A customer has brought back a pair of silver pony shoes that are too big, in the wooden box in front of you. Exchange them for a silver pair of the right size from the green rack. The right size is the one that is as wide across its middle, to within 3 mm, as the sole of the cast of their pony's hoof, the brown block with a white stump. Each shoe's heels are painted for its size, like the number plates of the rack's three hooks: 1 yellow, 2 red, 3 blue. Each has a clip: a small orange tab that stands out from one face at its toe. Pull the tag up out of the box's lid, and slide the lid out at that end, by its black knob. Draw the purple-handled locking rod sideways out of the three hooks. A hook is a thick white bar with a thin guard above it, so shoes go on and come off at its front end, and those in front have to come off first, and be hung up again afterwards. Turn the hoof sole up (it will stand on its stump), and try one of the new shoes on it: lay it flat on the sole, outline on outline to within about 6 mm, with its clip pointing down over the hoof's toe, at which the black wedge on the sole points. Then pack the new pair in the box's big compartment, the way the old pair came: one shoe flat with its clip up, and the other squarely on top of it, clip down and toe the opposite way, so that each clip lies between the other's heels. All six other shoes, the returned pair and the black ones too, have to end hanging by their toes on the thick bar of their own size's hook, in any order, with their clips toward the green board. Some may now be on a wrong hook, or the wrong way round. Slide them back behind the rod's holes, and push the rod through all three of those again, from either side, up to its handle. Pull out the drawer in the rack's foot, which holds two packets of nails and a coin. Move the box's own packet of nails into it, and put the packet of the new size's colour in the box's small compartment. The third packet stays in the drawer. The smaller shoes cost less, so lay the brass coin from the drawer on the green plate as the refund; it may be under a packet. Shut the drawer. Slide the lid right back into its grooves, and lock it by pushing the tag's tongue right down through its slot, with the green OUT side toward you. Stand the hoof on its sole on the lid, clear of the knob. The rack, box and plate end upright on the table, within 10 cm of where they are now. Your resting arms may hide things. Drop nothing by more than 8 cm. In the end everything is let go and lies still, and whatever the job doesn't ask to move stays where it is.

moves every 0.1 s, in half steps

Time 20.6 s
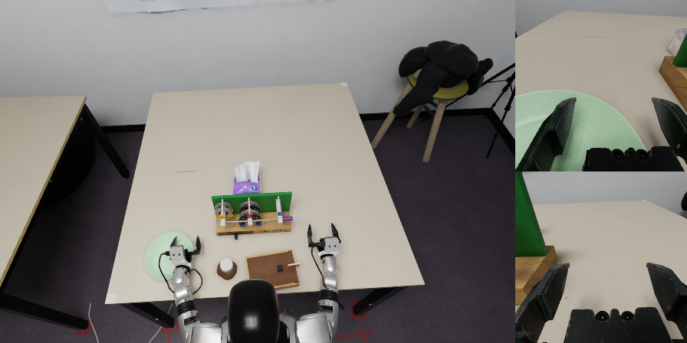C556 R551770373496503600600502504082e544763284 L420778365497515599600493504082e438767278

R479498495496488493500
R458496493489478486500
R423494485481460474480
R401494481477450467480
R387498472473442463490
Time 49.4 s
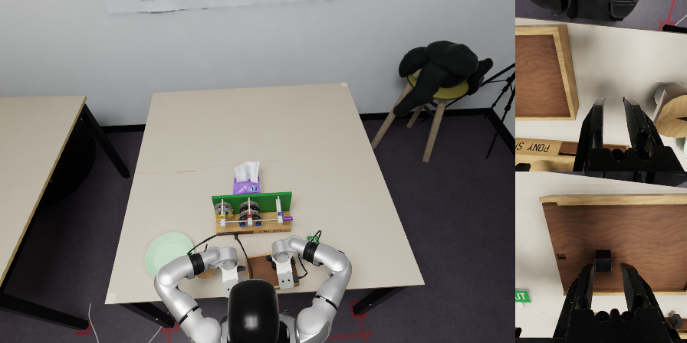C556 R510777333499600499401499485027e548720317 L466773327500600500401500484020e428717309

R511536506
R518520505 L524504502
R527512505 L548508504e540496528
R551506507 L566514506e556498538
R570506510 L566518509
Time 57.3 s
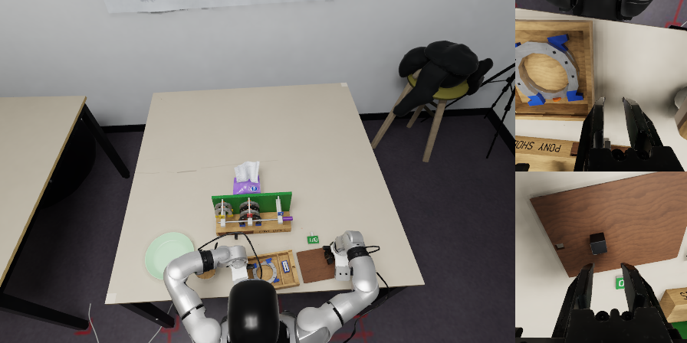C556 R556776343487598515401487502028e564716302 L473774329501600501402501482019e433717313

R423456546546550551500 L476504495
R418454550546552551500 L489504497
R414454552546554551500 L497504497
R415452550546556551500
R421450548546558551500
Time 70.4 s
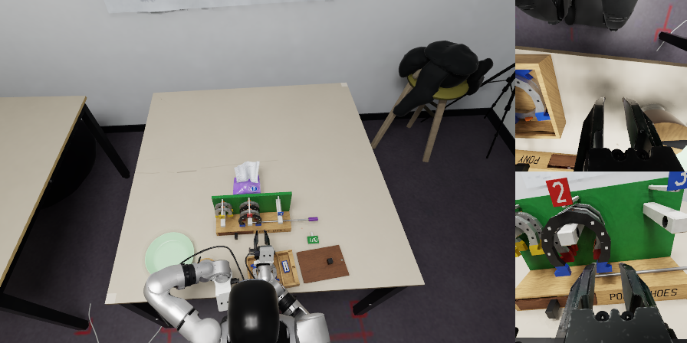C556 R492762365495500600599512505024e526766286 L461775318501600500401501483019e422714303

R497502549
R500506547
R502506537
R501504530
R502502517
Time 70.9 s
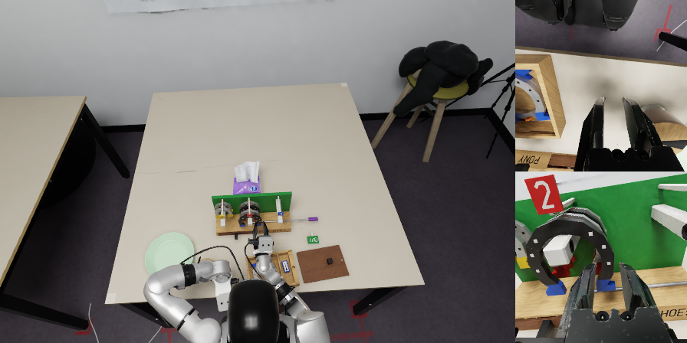C556 R492762373495500600599513504024e524764292 L461775318501600500401501483019e422714303

R501502510
R501498504
R500498503
R500496503
R500496503
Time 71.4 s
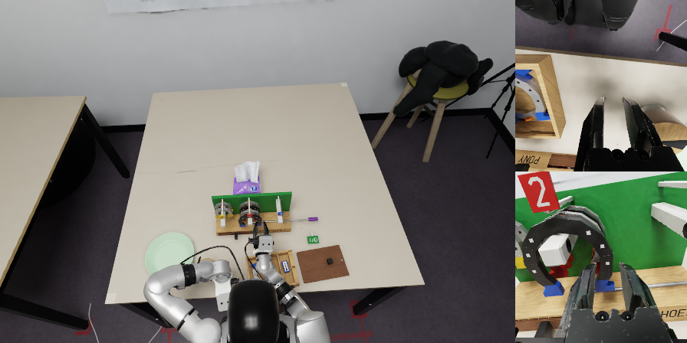C556 R492762374496501600599513504024e523764293 L461775318501600500401501483019e422714303

R500496503501500499476
R500498503501500499476
R501500501500500500489
R500500500500500500489
R500500500500500500489
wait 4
R502498482
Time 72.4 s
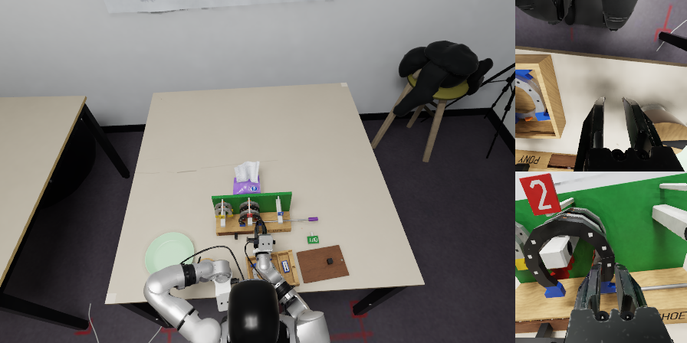C556 R492762374495500600599513505013e524764292 L461775318501600500401501483019e422714303

R502496465
R501494443
R500494434
R509494437
R518492447
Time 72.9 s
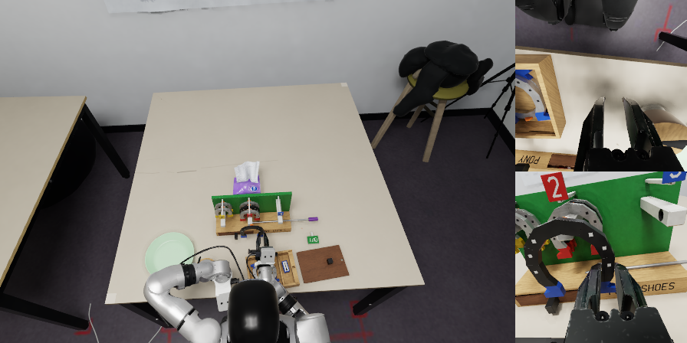C556 R494763362496502600599513504013e528766283 L461775318501600500401501483019e422714303

R554486470506498500490
R588488488506498500490
R610492505
R614490513
R592488515
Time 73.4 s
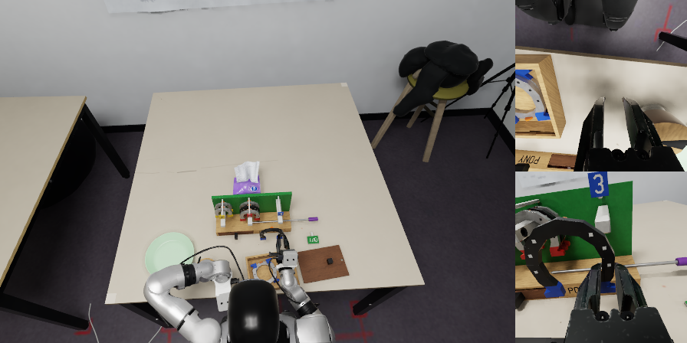C556 R513762361494500600599511506013e541765277 L461775318501600500401501483019e422714303

R570486516498502504490
R538490511
R521498505
R507498502
R506498500
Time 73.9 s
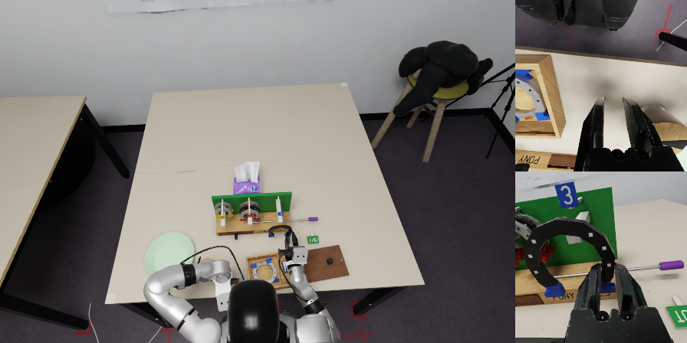C556 R520761362495501600599513505012e545764277 L461775318501600500401501483019e422714303

R506498500
R506498500
R504500499
hold
hold
hold
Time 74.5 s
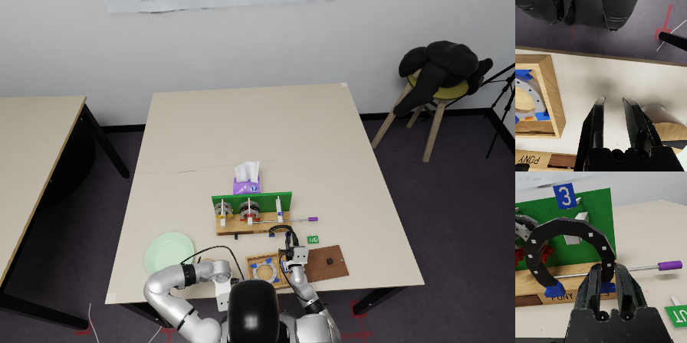C556 R520761362495501600599513505012e545764277 L461775318501600500401501483019e422714303

hold
R500500511
R499500523
R499502534
R499504534500500500490
R499510523
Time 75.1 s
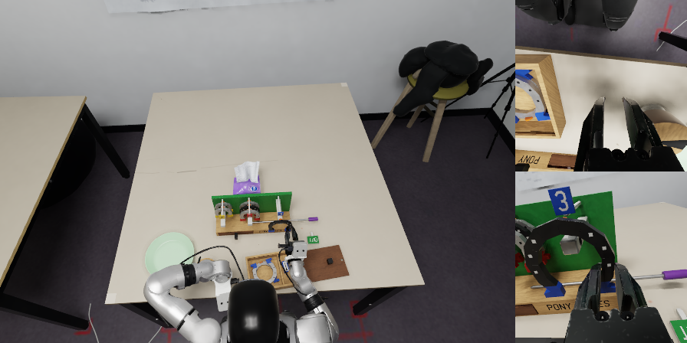C556 R520760368495500600599513505012e544763281 L461775318501600500401501483019e422714303

R501514510
R500512503
R498510504
R497506508
R497504517
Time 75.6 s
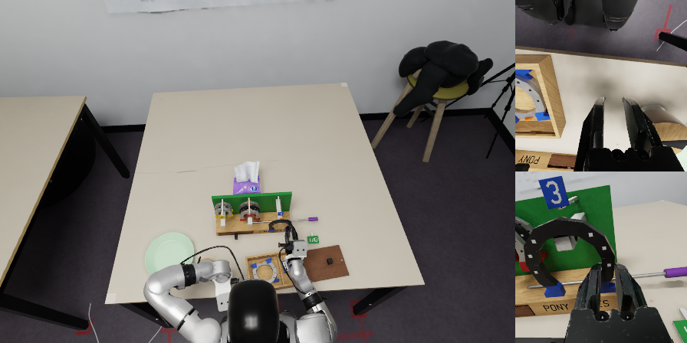C556 R520762369495500600599514505012e543764283 L461775318501600500401501483019e422714303

R497504528
R498504535
R498502541
R498502544
R498504547
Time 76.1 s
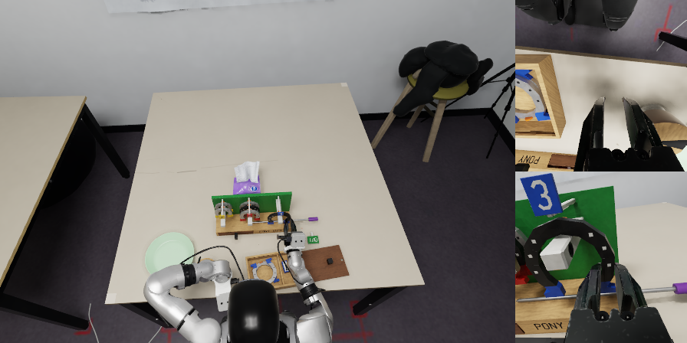C556 R519762377494500600599512506012e540763290 L461775318501600500401501483019e422714303

R500504547
R499504540
R499504531
R498504518
R500504508
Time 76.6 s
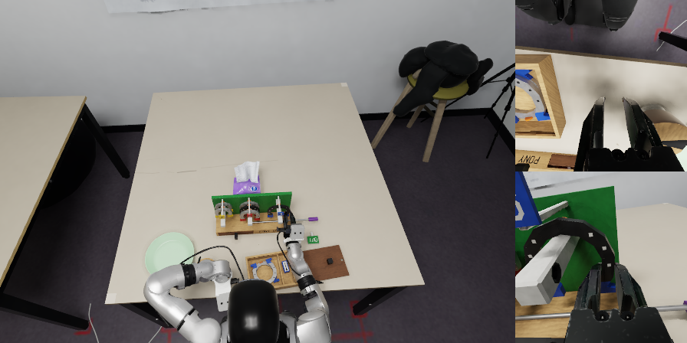C556 R519762384495499600599512506012e538761296 L461775318501600500401501483019e422714303

R498504504
R497502503
R499502501
R497502503
hold
hold
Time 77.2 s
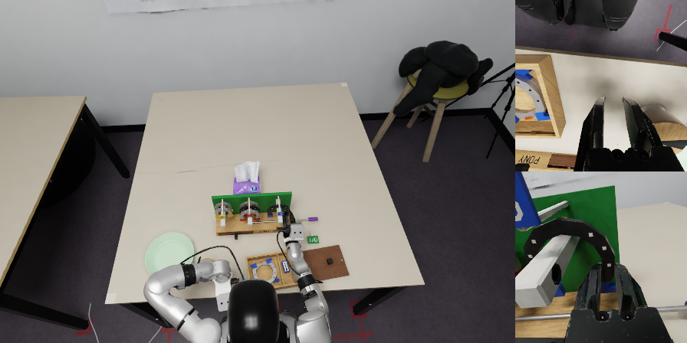C556 R519762384495500600599513505012e538761296 L461775318501600500401501483019e422714303

hold
hold
R500502500499500501514
R500502500500500500512
R500500500500500500508
R500496500
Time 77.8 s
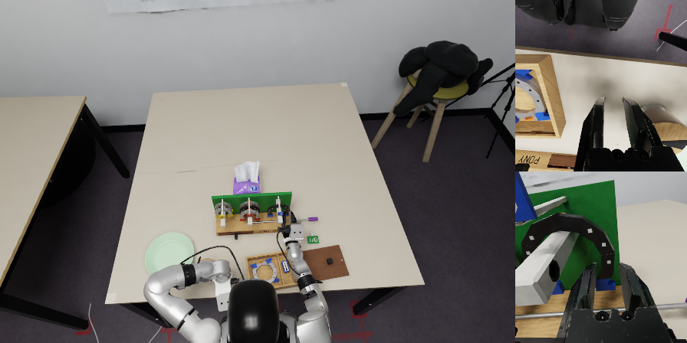C556 R519763384495501600599513505023e538761295 L461775318501600500401501483019e422714303

R500494500
R500496500
R501496475
R504498449
R500498431
R499494429
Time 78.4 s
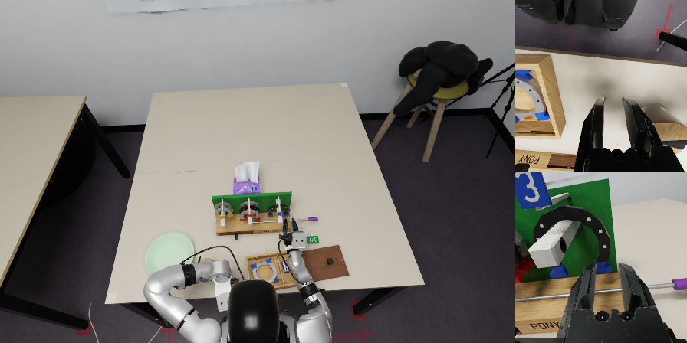C556 R520764375495501600599514504023e541763288 L461775318501600500401501483019e422714303

R496492432503494494500
R496492435504490490500
R488496453509476475500
R482500470512462461500
R479504478515452449500
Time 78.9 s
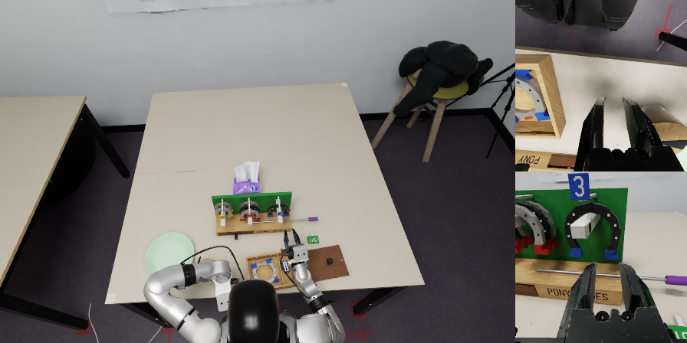C556 R518762364478497598598497522023e549761280 L461775318501600500401501483019e422714303

R482516476514450445500
R484520474513448444500
R482520473511448442500
R484518474514448442500
R485518473514448442500
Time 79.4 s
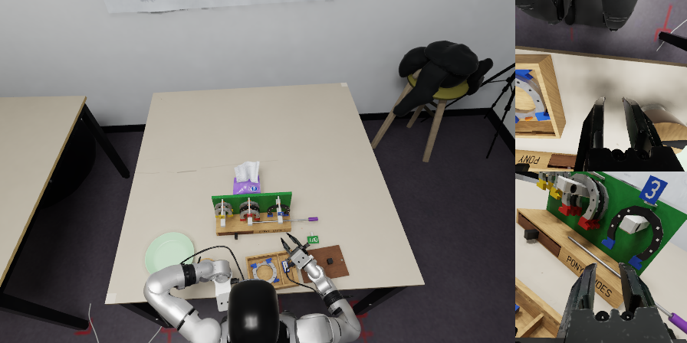C556 R513764359440504580570455555023e558753283 L461775318501600500401501483019e422714303

R488520473514448442500
R489520474514448442500
R491520473514448442500
R494522473514450442500
R496524473514450442500
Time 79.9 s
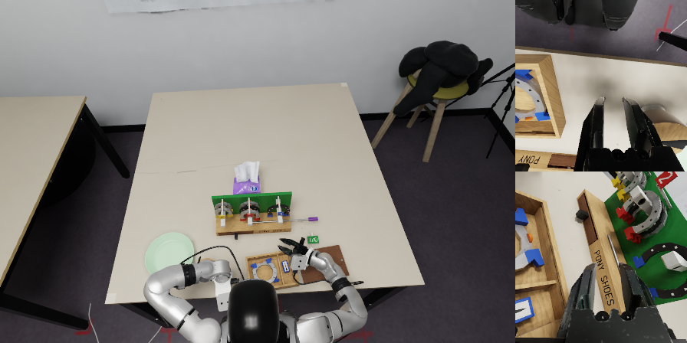C556 R509767352418527550517427566023e562746291 L461775318501600500401501483019e422714303

R498524474514450442500
R501524475514450442500
R501522475514450442500
R502522476514450442500
R505520476514450442500
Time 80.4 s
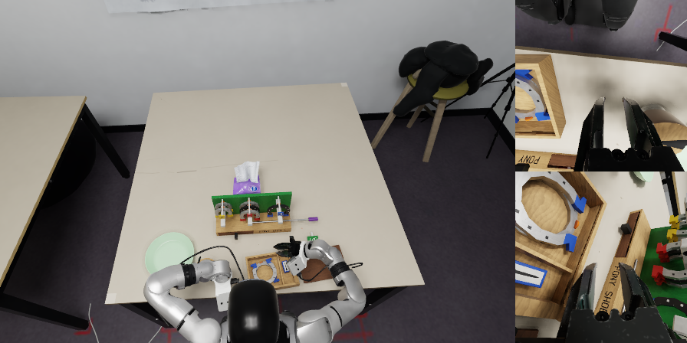C556 R505770346421558520457424549023e560739301 L461775318501600500401501483019e422714303

R508522479514452442500
R508520479513452444500
R506520480513450444500
R505518482514450445500
R506518483514450445500
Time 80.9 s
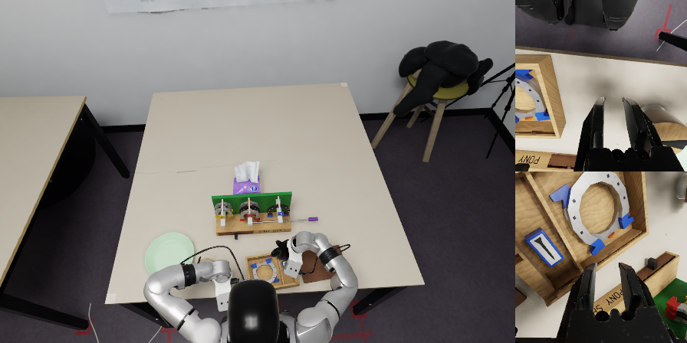C556 R505773341448585500415448512023e554733310 L461775318501600500401501483019e422714303

R506518483514450445500
R503518483514448445500
R505516485515448447500
R506514486514452451500
R507512487514456454500
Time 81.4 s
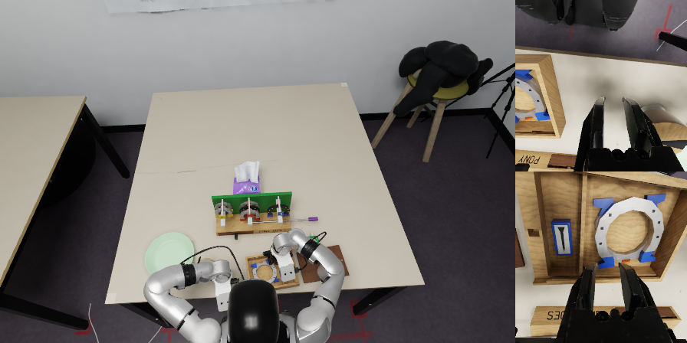C556 R504776337486599497406486469023e545729318 L461775318501600500401501483019e422714303

R507510493511470465500e470472518
R506506497508480476500e478468515
R507504502505494487500
R504504502
R500500506
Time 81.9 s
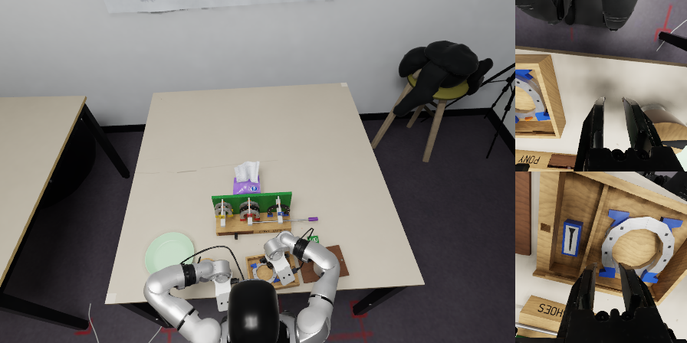C556 R505777335501600500411501455023e541725320 L461775318501600500401501483019e422714303

R500496508
R500496508
R498496510
R500496508
R498496507
R498496504
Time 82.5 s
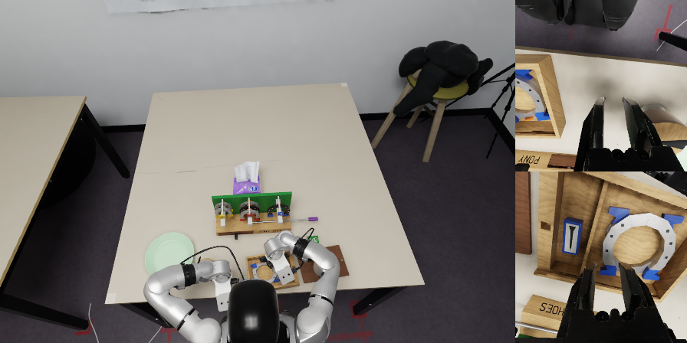C556 R505777336501600500410501456023e541726320 L461775318501600500401501483019e422714303

hold
hold
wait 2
R499518499
R499534499
R500542500
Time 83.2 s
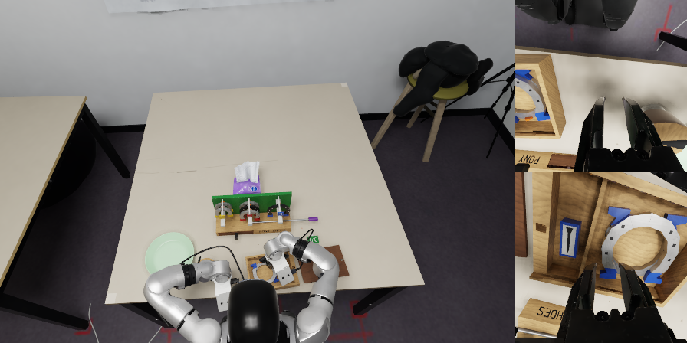C556 R505780336500600501410501457023e540727320 L461775318501600500401501483019e422714303

R500538500
R500530500e494502503
R500524497e494498503
R504518499
R504512496
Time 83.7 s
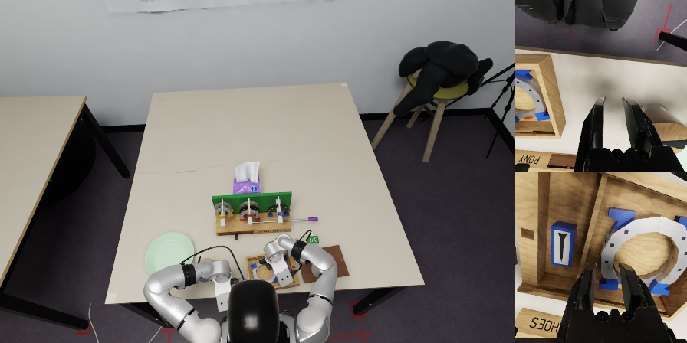C556 R505785336500600501410501457023e539728320 L461775318501600500401501483019e422714303

R503506497
R502504496
R502506496
R502504496
R502504496497500500477
R502502496497500500477
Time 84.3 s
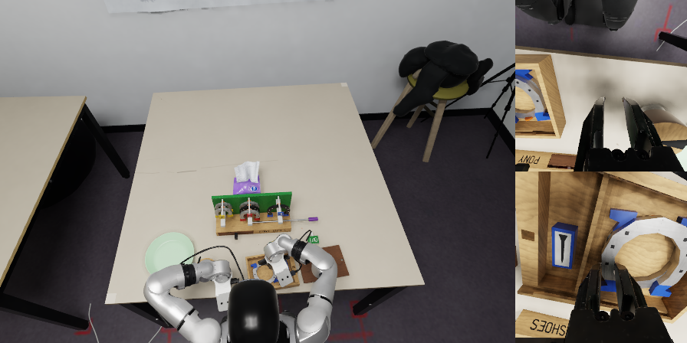C556 R505785336500600501410501457012e539729320 L461775318501600500401501483019e422714303

R500502497497500500489
R500502497497500500489
R500502497499500499489
hold
hold
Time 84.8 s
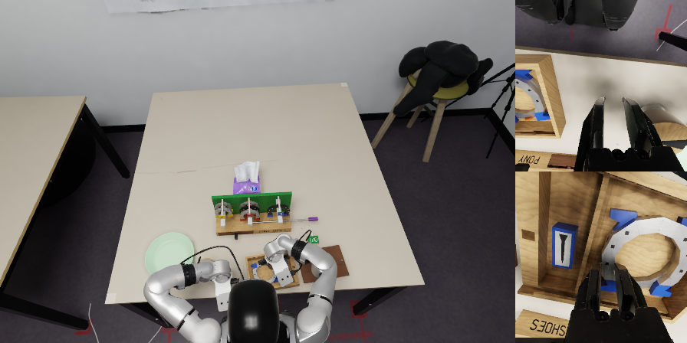C556 R505785336500600501410501457012e539728320 L461775318501600500401501483019e422714303

hold
hold
R500476497 L493490510502488493500
R500450497 L485480519503478486500
R497428500500502506490 L472466538506460472500
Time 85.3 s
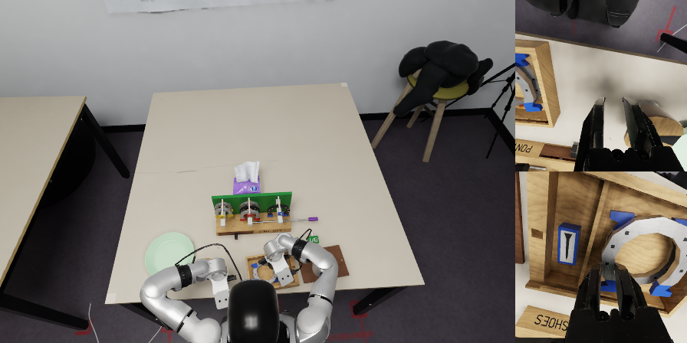C556 R505781336501600500410501457013e540726320 L458773320505600503404506473019e419713299

R496422501500504508490 L466458549507452461500
R493446504495520524490 L453458558507444455500
R489468505493534539490e543482481 L449464560507444452500
R487480512492548552490e556498472 L441470562508444451500
R486482514493552556490 L436470564510444449500
